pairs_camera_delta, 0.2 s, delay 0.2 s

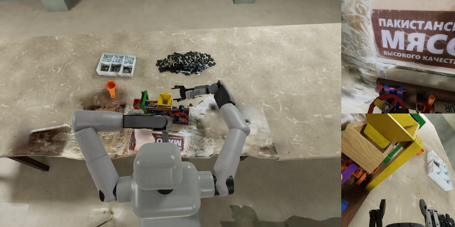R 26 -127 1274, -91 8 41, -17 -97 -17, 63. L 22 41 1176, 30 -1 95, -95 2 30, 16. Camera 1145, -1 -48 -88

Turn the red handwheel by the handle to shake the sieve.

R: position x=+0 y=+0 z=+0 rotation rx=+0.0 ry=-0.1 rz=+0.0 grip=+1 | L: position x=+8 y=-6 z=-10 rotation rx=+0.2 ry=+0.0 rz=-0.3 grip=-7
